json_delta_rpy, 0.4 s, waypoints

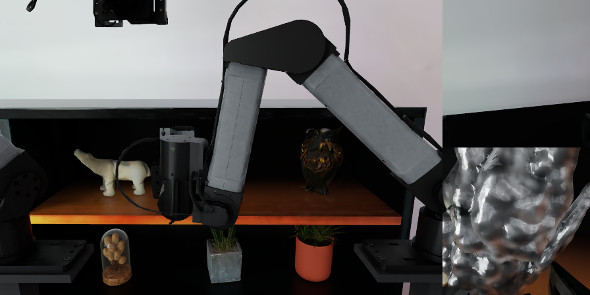R 234 89 303, 100 8 1, 8 -100 3, 53. L 307 173 608, 97 -13 -22, -13 -99 2, 98. Camera -415 5 494, 98 0 -22, 0 -100 0

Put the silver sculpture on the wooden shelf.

{"right": {"position": {"x": 49.8, "y": -36.4, "z": 10.3}, "rotation": {"roll": 4.5, "pitch": -0.7, "yaw": -6.6}, "grip": 0.13}, "left": {"position": {"x": 0.0, "y": 0.0, "z": 0.3}, "grip": 1.00}}
